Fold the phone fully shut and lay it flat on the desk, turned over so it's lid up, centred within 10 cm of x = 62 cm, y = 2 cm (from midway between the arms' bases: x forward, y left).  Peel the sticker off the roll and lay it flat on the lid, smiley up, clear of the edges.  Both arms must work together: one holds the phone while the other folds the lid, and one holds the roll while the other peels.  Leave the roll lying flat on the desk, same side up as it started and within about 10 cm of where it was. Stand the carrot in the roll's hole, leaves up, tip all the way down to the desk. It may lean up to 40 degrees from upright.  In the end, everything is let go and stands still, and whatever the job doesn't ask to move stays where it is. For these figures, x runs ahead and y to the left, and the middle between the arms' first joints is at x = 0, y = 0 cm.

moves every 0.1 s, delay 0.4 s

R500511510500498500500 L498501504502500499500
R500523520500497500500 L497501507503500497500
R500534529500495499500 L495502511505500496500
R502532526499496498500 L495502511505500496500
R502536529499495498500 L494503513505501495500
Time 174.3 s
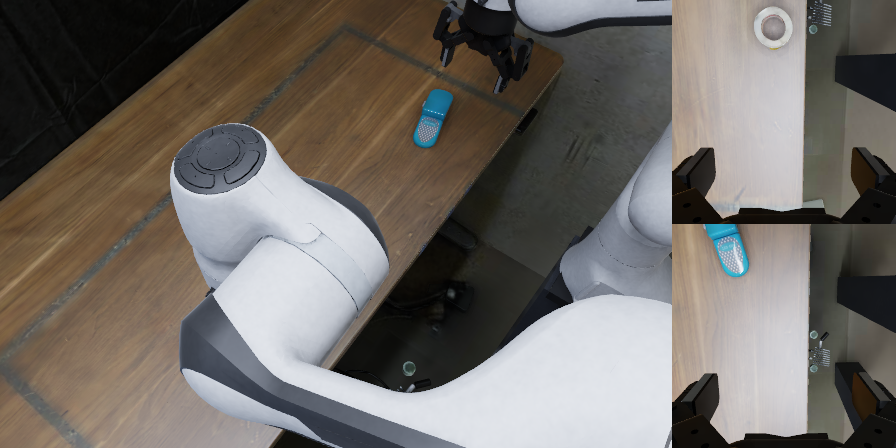C559 R550670414498600502580503440085e646587343 L477671314499600502580502441085e573587243

R501537531499494498500 L494504515506501495500
R501541535500493498500 L494504517506501494500
R502533528500495498500 L495504515505501495500
R502535529500495498500 L495504515505501495500
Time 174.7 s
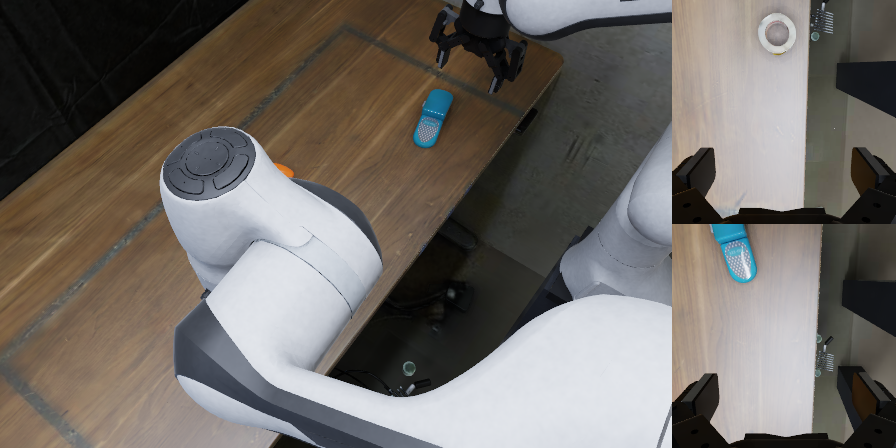C559 R550677420497600502582503442085e642585347 L476671315501600505581502442085e572586244

R502536531500494498500 L494504517506502495500
R502540535500493498500 L494504518507502495500
R502533528500495498500 L495504515506502496500
R502535530499495497500 L495504515505501495500
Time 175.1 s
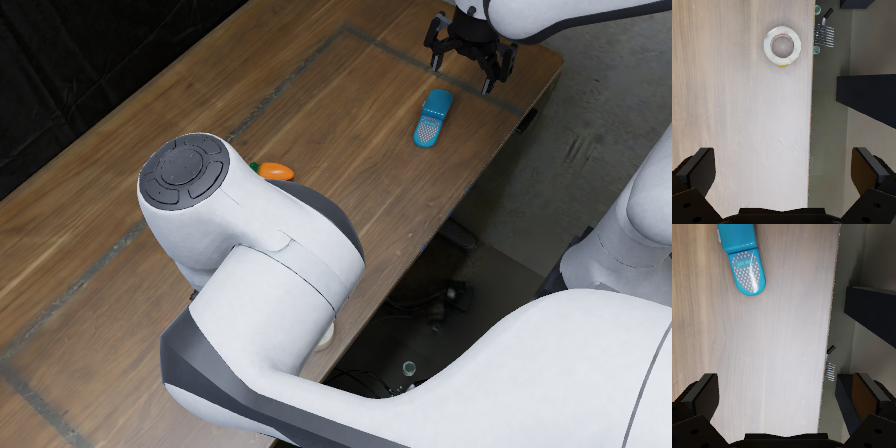C559 R550686428497600501584503446085e635582353 L474671317505599509582501442085e568585245

R501536533500494497500 L495504516506501495500
R500538538500493498500 L494504518506501494500
R500532532500495498500 L494504515505501496500
R500534533500495497500 L493504515505501496500
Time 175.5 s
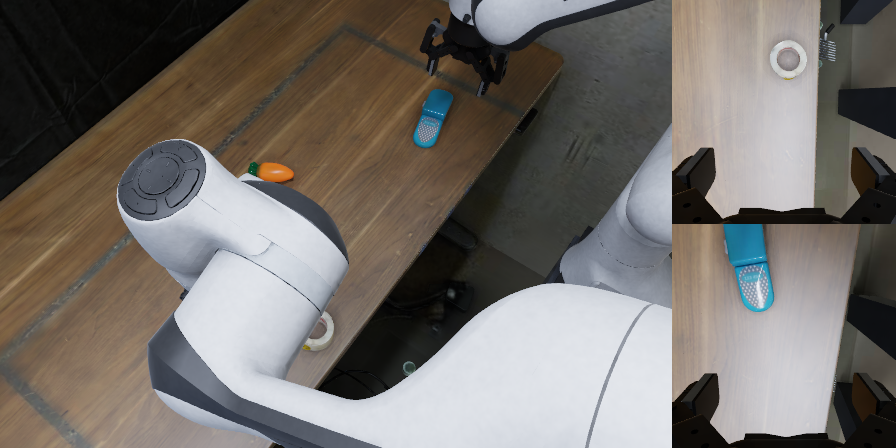C559 R550695435498600501586503450085e628580360 L473672320508599514581501442085e565584246

R499536534500494498500 L493504516506501495500
R499538536500494498500 L494504517507501495500
R500533530499495498500 L494504515506502496500
R499531528499496498500 L495504514505502496500
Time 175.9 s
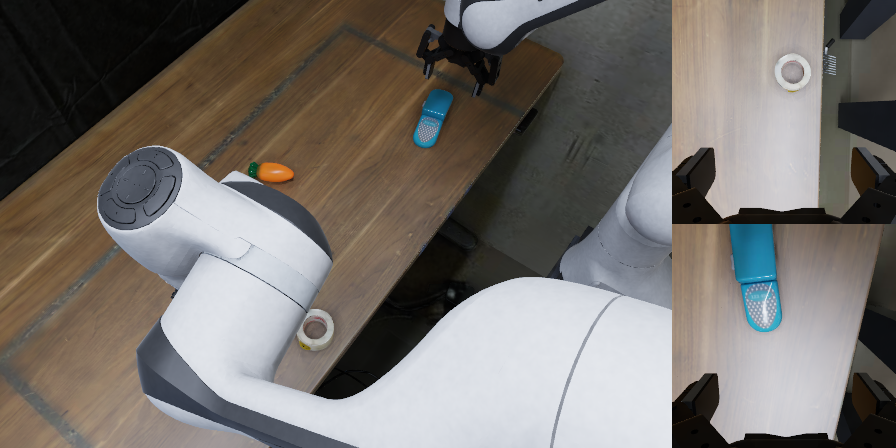C559 R551704442498600501589502454085e620579368 L472672323512598518582501443085e562583247

R497527525499496499500 L495503513504501496500
R497525523499497500500 L495503512504501497500
R498522520499497500500 L496503511504501497500
R498520518 L496503511503501497500
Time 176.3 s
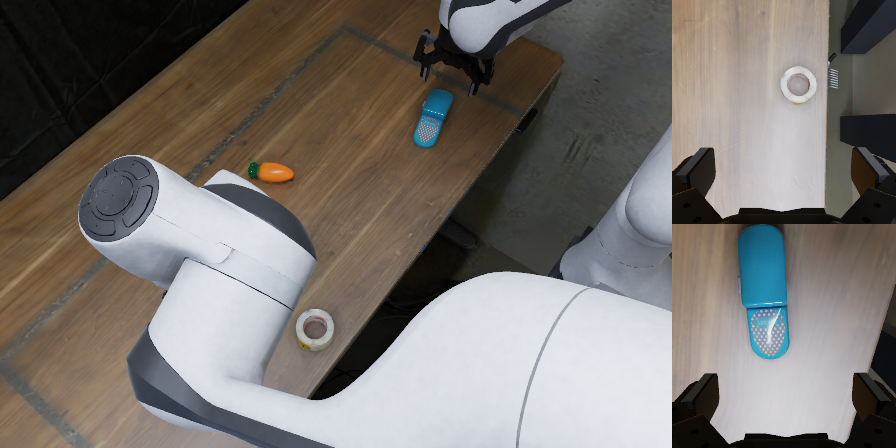C559 R551712450500600501591501458085e612580376 L471673326516596523582500442085e559582248

R499517516 L497503510503501498500
R498515514499498500500 L497502510503502498500
R499514513 L497502509503502498500
R499514513 L497502509503501498500
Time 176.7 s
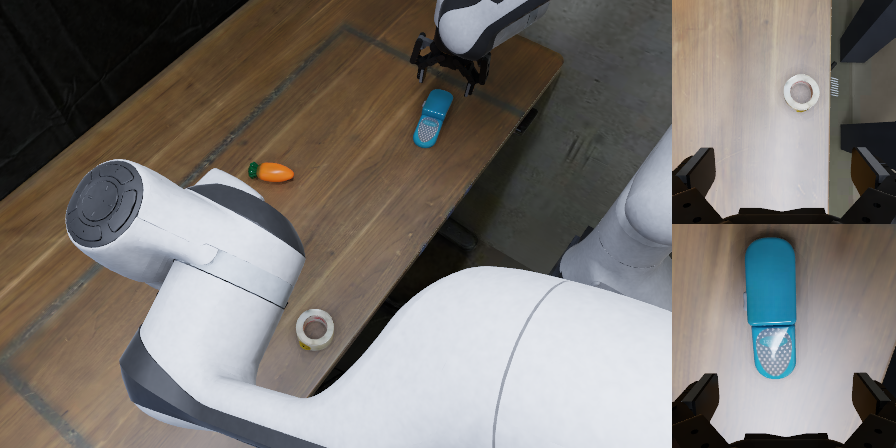C559 R551717455500600501592500461085e606581381 L470673328518595525582500443085e557581249

R499514513 L497503508503501498500
R499513511 L498503508502501498500
R499510509 L498503507
R499508507 L499502507
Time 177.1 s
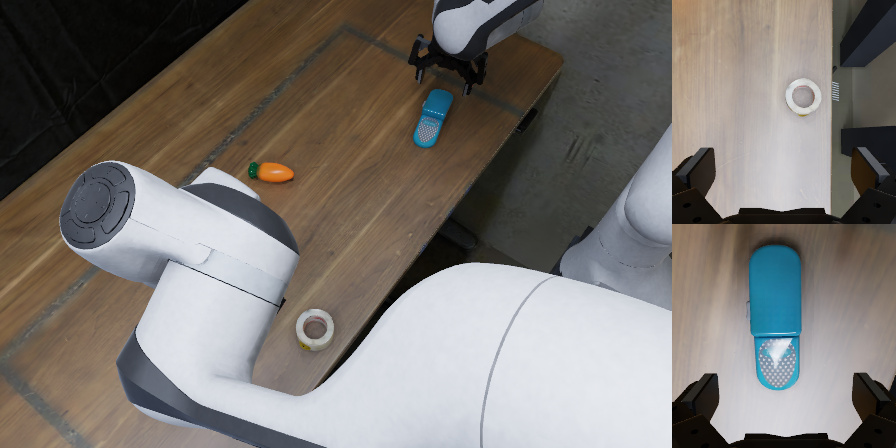C559 R551719457500600501592500462085e603582383 L470673328519595526582500443085e556581250

R500507506 L499502506
R500506506 L499502506
R500506506 L499502505
R500506505 L499502503
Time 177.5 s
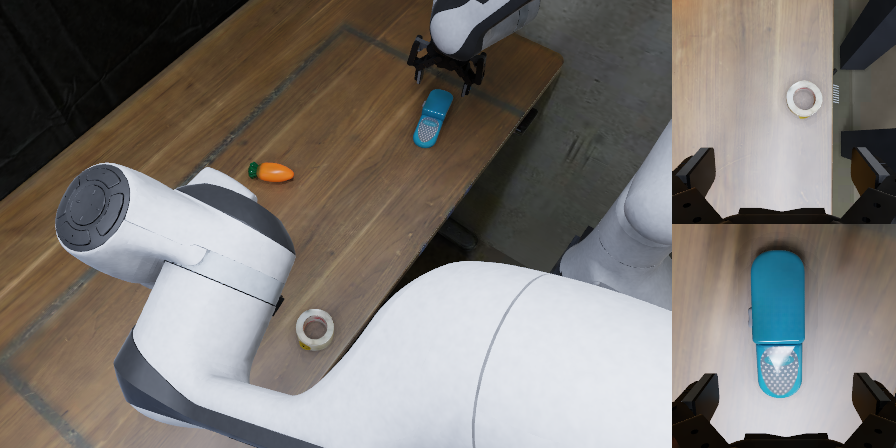C559 R550721458501600501593500462085e602583385 L469673329519594527582499443085e555581250

R500505504 L499501502
R500503502
hold
hold
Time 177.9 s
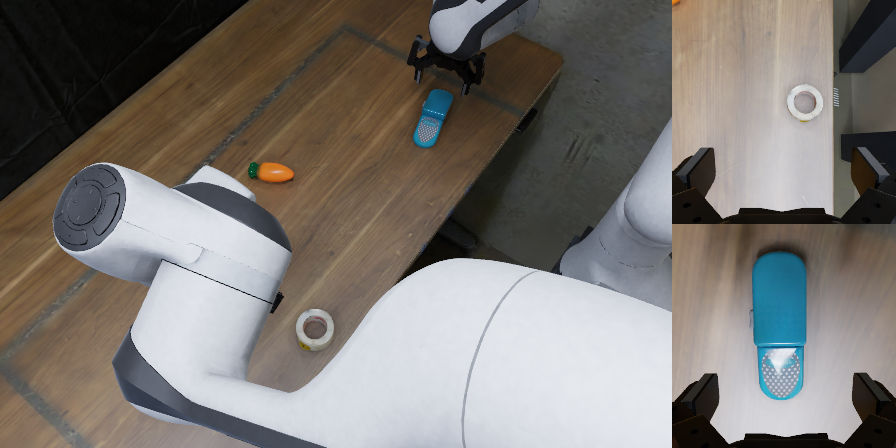C559 R551722459500600500593500462085e601583386 L469674330521594528581499442085e554580251

R499498499
R500498499
R500498499
R500499498
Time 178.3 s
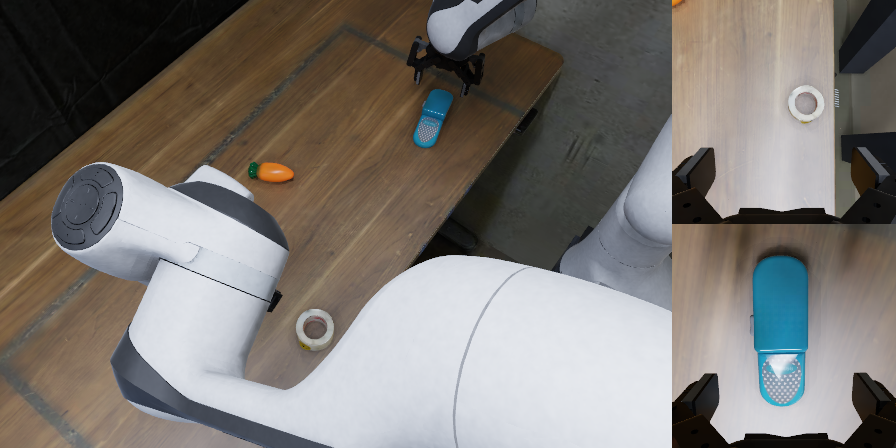C559 R550723460500600500593500462085e600584387 L469674330521594528581499442085e553580251

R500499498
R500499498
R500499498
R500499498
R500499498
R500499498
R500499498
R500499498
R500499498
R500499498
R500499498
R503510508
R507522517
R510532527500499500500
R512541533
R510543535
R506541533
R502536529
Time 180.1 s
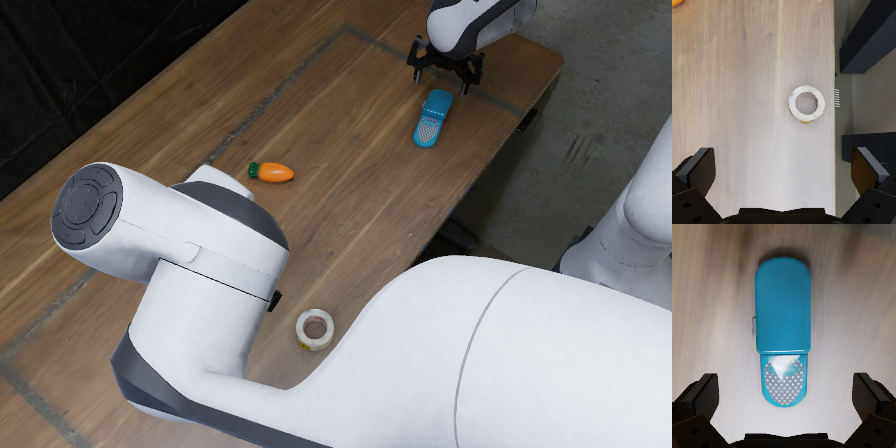C559 R551725461499600500593501462085e598585389 L469674330521594528581499442085e553580251

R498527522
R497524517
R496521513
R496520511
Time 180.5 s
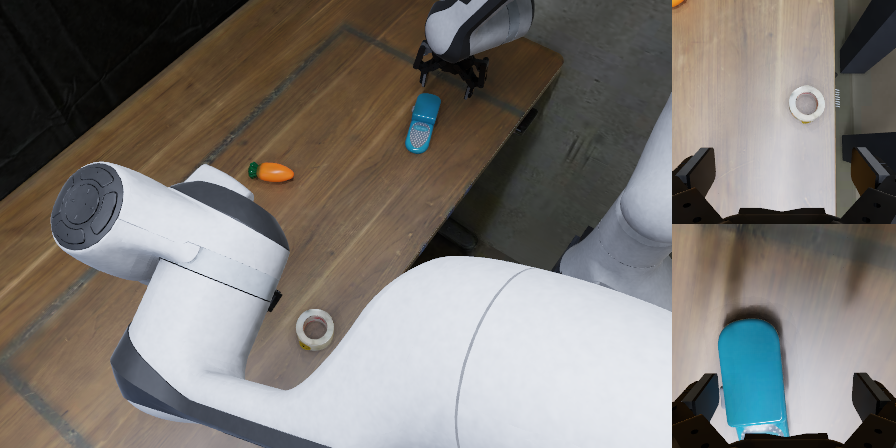C559 R555734468499600500593501462085e593589395 L469673330521594528581500442085e553580251

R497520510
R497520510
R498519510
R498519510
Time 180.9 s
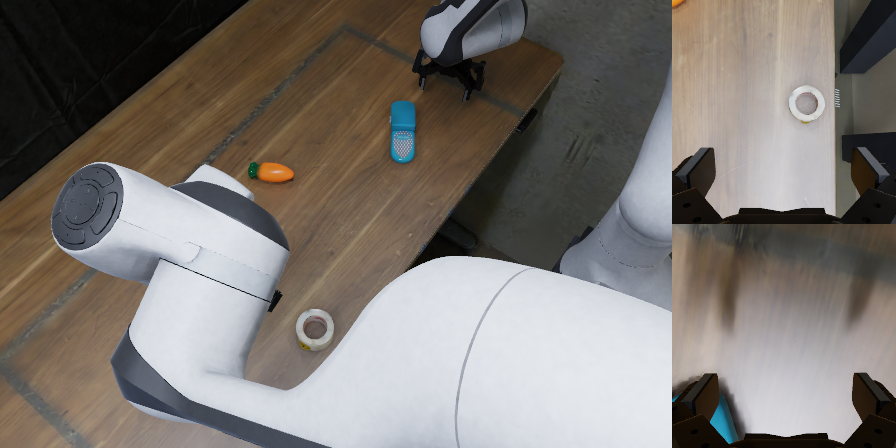C559 R555739470500600500593500463085e590592399 L469674330521594528581499442085e553580251

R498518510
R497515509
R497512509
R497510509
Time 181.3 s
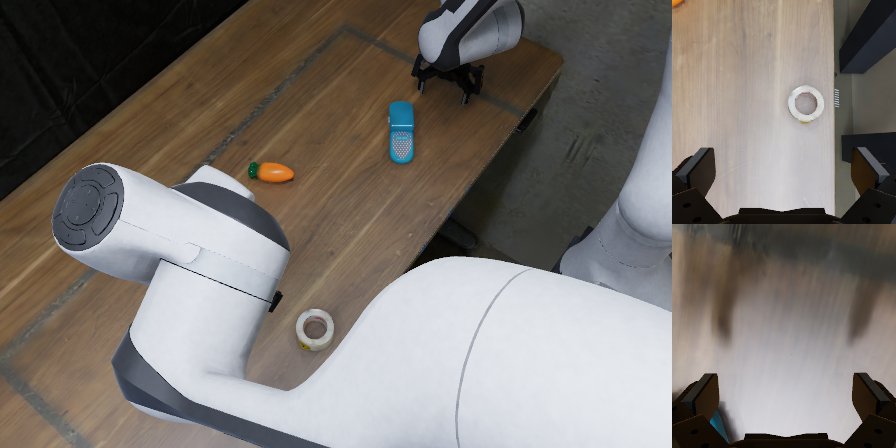C559 R556742470500600500593500463085e589594401 L469674330521594528581499442085e553580251

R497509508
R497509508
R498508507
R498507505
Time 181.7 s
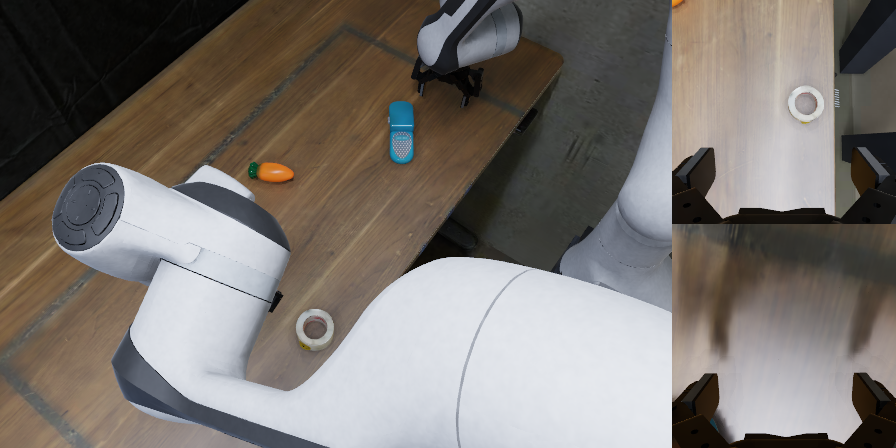C559 R556743471500600500593500463085e588595403 L469674330521594528581499442085e554580251

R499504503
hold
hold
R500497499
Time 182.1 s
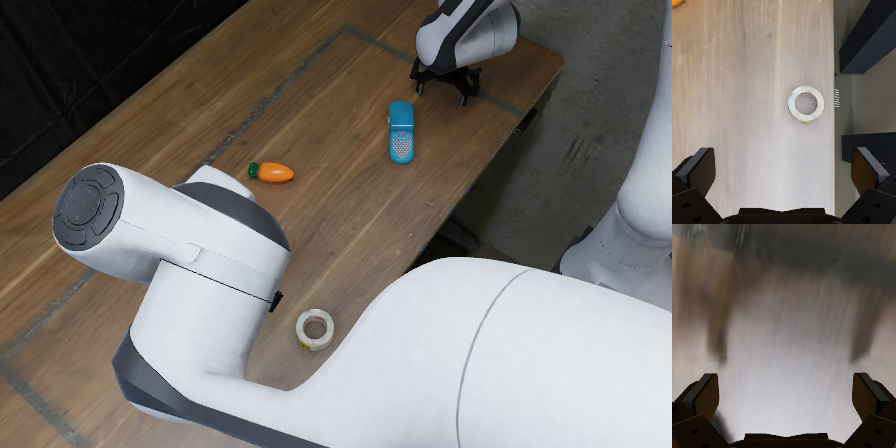C559 R555745473500600500593500463085e587596404 L469674330521594528581499442085e554580251

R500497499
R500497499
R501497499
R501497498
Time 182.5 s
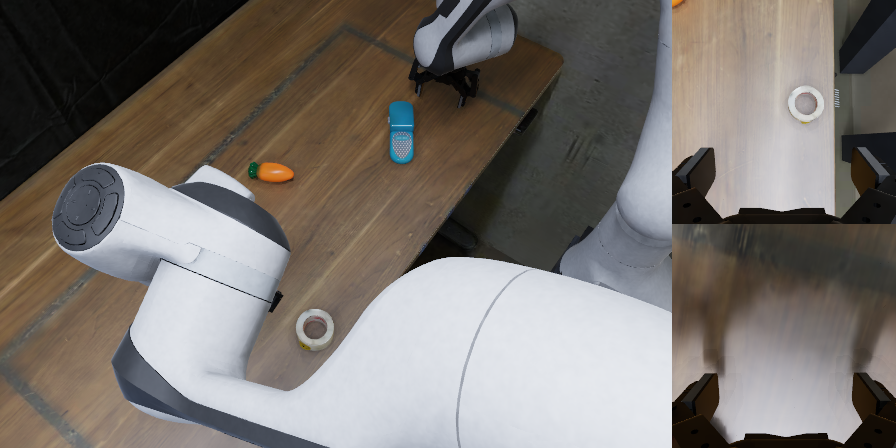C559 R555746473500600500593500463085e586597405 L469674330521594528581499442085e554580251

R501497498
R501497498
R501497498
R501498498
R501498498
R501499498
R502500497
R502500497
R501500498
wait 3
